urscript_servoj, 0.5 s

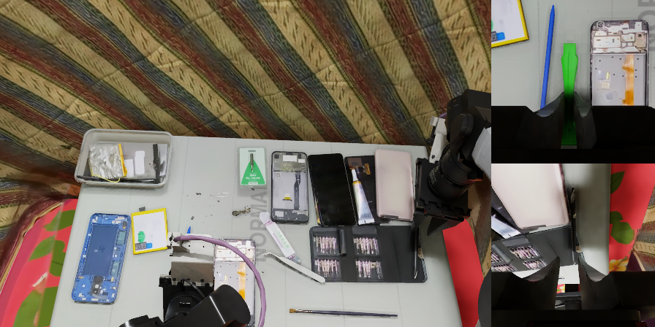R joints -10 112 81 -60 0 1, 316 -284 52, -1 1 -100, -19 -98 0, 24. L joints -55 65 18 -12 -37 -44, 192 103 19, 73 2 -68, 1 -100 -2, 11. Camera 38 22 784, 46 1 -89, 4 -100 1
servoj([-0.1754, 1.9506, 1.4184, -1.0523, -0.0028, 0.0209]) # right
rq_move(183) # right
servoj([-0.9598, 1.1344, 0.3172, -0.2112, -0.6511, -0.7708]) # left
rq_move(222) # left

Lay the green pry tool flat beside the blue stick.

servoj([-0.1761, 1.9421, 1.3915, -1.0421, 0.0016, -0.0029]) # right
rq_move(185) # right
servoj([-0.9608, 1.1290, 0.3128, -0.2177, -0.6506, -0.7644]) # left
rq_move(255) # left
